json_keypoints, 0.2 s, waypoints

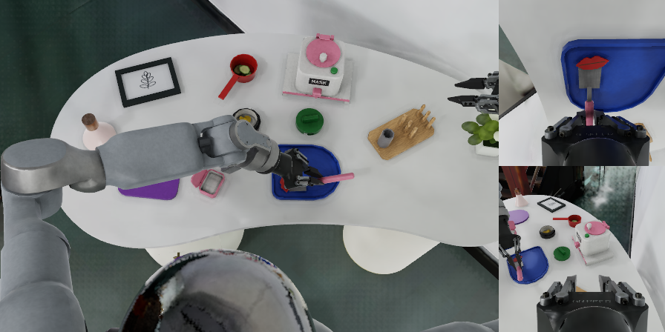R 563 -424 242, 37 68 -64, 88 -48 0, 35. L 437 -170 36, 2 -71 -70, 100 3 0, 14. Camera 2 -20 1143, 39 2 -92, 4 -100 0
{"right": {"points": [519.0, -505.4, 318.9, 539.1, -411.1, 242.3, 587.6, -437.5, 242.4]}, "left": {"points": [434.3, -83.8, 120.2, 453.8, -169.0, 36.3, 419.9, -170.1, 36.3]}}

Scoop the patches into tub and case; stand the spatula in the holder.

{"right": {"points": [519.4, -505.8, 318.4, 539.1, -411.4, 241.8, 588.3, -438.2, 241.9]}, "left": {"points": [431.0, -56.2, 119.9, 443.1, -141.8, 36.1, 423.1, -142.4, 36.2]}}
